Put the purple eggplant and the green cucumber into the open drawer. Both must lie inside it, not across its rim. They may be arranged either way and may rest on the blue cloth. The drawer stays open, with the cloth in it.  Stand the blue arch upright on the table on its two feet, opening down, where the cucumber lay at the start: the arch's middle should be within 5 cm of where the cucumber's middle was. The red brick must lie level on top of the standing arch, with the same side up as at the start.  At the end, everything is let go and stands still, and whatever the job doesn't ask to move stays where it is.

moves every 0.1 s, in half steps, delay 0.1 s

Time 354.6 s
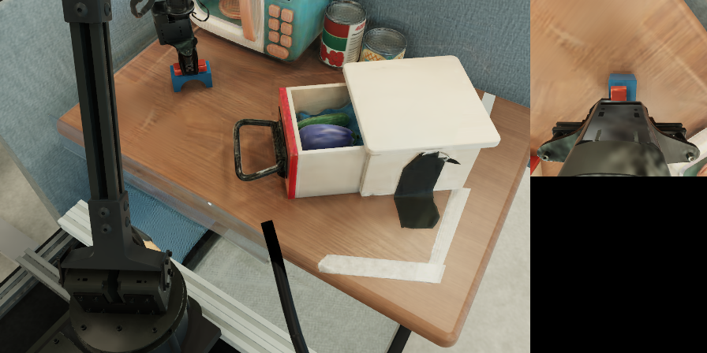C552 R473617390500600498522498403015

R500496504
R498498504
hold
hold
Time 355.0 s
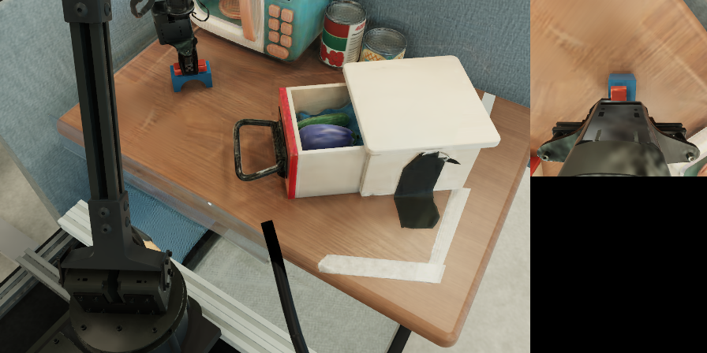C552 R473617390500600498521498402015

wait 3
R500500500498500500522
R500500500498498500522
R500488500500500500517
R500474500
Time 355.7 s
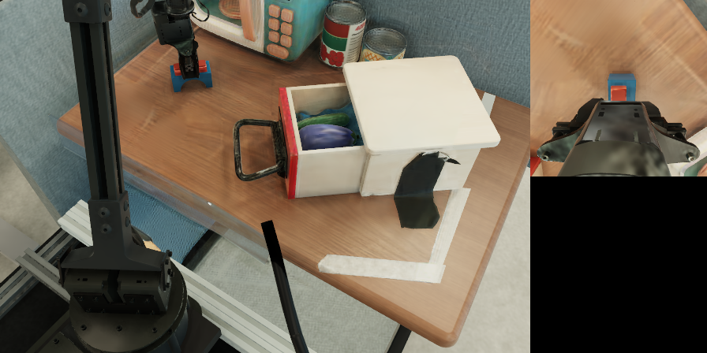C552 R473617390500600498521498402036

R500444502
R498420500
R500414504
R498424502
